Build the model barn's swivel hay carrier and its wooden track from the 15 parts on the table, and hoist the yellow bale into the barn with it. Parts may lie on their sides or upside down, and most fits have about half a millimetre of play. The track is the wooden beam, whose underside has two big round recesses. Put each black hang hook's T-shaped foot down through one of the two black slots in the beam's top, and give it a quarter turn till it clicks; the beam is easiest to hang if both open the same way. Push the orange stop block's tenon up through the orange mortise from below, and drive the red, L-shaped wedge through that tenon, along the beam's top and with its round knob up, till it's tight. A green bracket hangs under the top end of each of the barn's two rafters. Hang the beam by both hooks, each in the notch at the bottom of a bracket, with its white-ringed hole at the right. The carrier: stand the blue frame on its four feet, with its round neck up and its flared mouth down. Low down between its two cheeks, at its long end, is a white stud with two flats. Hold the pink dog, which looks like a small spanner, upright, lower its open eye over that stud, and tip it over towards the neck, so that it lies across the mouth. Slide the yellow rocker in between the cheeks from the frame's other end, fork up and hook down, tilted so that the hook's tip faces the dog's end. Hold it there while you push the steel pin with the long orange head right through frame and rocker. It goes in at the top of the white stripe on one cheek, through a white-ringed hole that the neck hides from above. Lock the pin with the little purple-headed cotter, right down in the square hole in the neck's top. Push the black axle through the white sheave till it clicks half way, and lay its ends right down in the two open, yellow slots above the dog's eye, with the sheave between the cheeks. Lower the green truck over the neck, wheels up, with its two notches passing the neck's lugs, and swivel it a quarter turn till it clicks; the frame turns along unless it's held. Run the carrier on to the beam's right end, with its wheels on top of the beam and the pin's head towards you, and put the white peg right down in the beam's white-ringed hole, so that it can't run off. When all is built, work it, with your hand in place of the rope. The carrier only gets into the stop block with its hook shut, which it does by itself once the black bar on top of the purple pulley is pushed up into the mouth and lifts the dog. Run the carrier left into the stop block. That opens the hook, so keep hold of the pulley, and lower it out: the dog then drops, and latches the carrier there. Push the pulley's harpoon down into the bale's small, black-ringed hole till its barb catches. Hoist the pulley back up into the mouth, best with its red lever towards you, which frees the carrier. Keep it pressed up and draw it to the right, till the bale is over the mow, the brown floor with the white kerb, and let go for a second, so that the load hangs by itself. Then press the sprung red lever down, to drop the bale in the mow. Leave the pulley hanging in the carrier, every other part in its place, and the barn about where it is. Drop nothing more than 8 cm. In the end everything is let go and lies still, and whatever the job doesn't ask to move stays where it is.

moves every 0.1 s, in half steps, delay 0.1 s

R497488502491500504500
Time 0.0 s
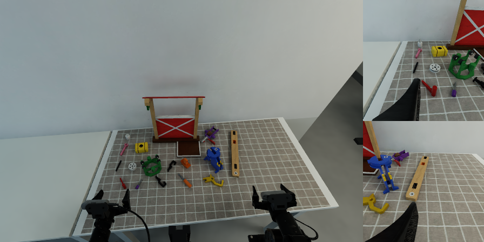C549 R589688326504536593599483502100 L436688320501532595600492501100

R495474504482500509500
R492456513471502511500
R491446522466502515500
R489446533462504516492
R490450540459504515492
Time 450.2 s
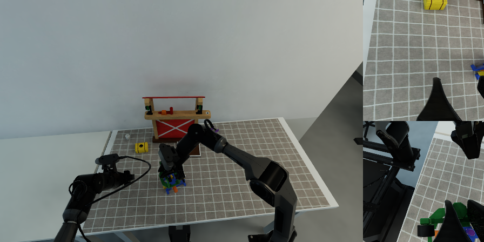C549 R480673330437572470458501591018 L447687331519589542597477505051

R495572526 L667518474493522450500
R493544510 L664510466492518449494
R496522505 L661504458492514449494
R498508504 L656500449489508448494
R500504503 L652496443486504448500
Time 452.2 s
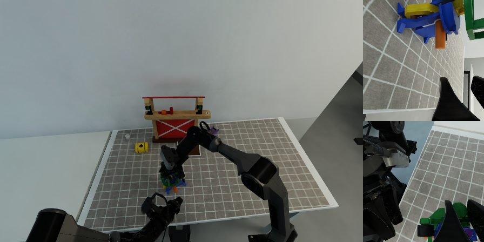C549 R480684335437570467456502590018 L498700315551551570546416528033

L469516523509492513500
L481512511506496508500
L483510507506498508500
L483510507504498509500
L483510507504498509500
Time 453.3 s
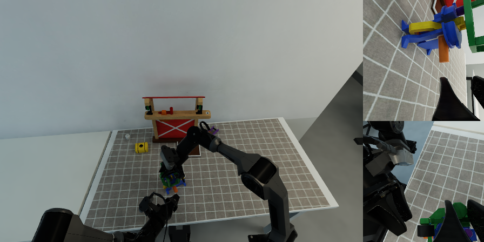C549 R480684335437570467456502590018 L496701318547549574548416526033

L485512506503498508500
L485510506504498509500
L485510506504498509500
L485510506504500509500
L483512507504498509500
L485512506504498509500
L485512506504500509500
L485510506503498508500
L485510506503498508500
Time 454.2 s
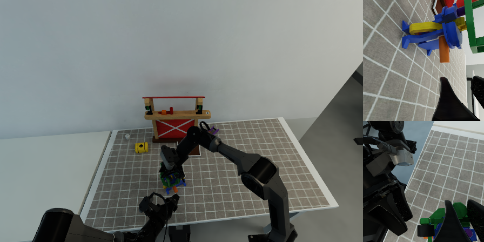C549 R480684335437570467456502590018 L496701318546549574548416526033

L484510505503500508500
L484510505503498508500
L484510505503498508500
L485510506503498508500
L485510506503498508500
L493518518503498508500
L501524529502498506500
L502522526502500506500
L508522521
L510522520
L508522521
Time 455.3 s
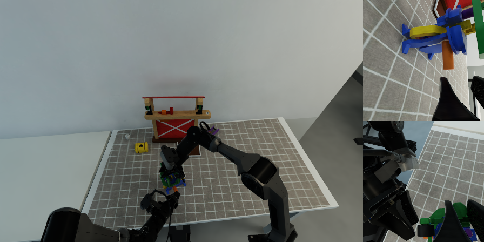C549 R480684335437570467456502590018 L496703322545549575548416525033

L505518514
L504516512
L502516513
L502518513
L502518513
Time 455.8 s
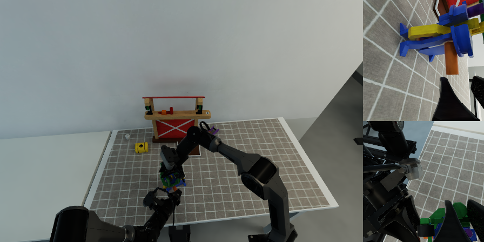C549 R480684335437570467456502590018 L498705325545549575549416525033

L503518515
L501516512
L500512507
L497510502
L496510501499500506467
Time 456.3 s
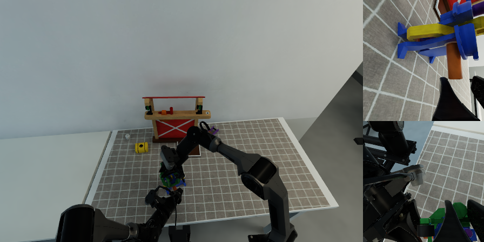C549 R480684335437570467456502590018 L499706327546548575549416525033

L494510502499498506467
L495510504501500504482
L495508504501498504487
L494508502501498504487
L494510502502500506487
L494510505
L494510505
L492508503
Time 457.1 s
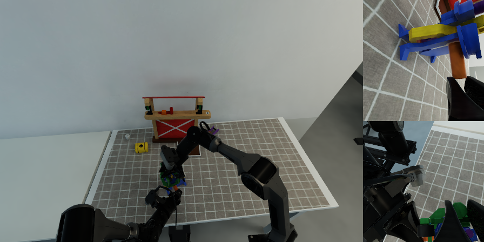C549 R480684335437570467456502590018 L499707327545549575549416525015

L492508503
L492508503
L492508503
L492508503
L492508503
L492508503
L494506502
L496506501
L496506501
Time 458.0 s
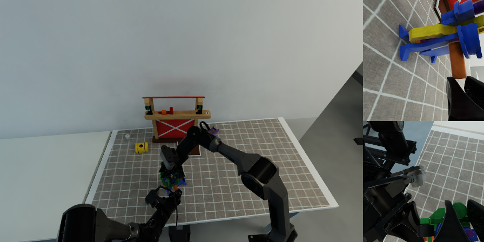C549 R480684335437570467456502590018 L499707327545549575550417524015

L496506501
L496504501
L496504501
L497504500
L497504500
L496504501
L496504501
L497504500
L497504500
L497504500
L496504501
L496504501
L497504500
R502504503499496498490 L497504500
R505510506499490498490 L497504500
R505508506499490498490 L497504500
R504502505500492500490 L496504501
R502496503 L496504501
R501494502 L497504500
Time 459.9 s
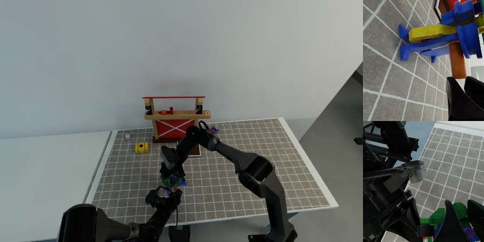C549 R480686335438570464453504588018 L499707327545549575550417524015

R501494502 L497504500
R501494502 L497504500
R501494502 L497504500
R503496500 L497504500
L497504500
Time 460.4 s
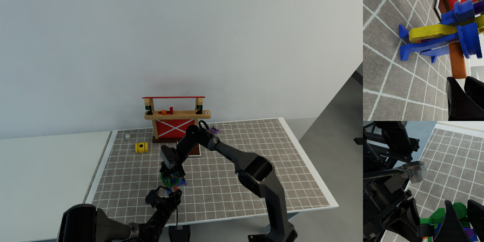C549 R480685335438570463452504588018 L499707327545549575550417524015

L497504500
L497504500
L497504500
L497502500
L497502500
L497502500
L497504500
L497504500
hold
hold
L497502500
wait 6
R500496500498502501490
R500494500
R500494500
R500496500
R499496498
hold
R497496500
R497496500
R497496500
R497496500
R497496500
R497496500
hold
hold
hold
R498502501
R498508504
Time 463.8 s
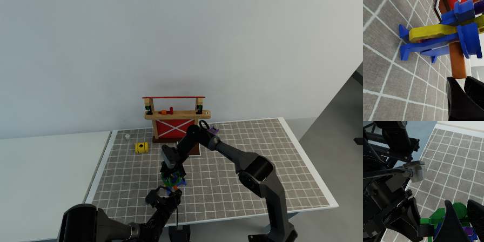C549 R480685335438570463452504588018 L499707327545549575551417524015

R498512504
R500518503
R500520503
R500522503
R497520502
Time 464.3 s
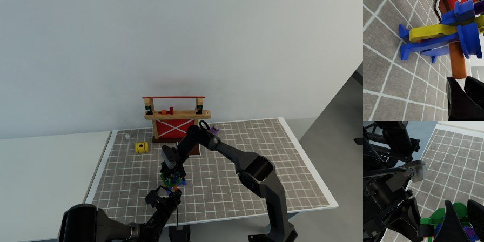C549 R480686335438569463452504588018 L499707327545549575551417524015

R494518502
R497514502
R501512504
R502514506
R500516507
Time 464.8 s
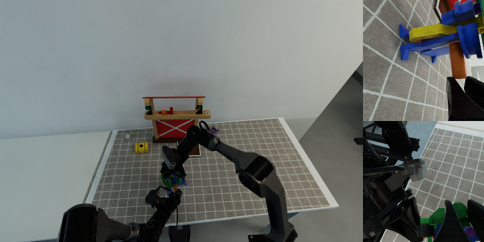C549 R480686335438569463452504588018 L499707327545549575551417524015

R496516505
R492516503
R493518500
R496520501
R497524502
R498530501
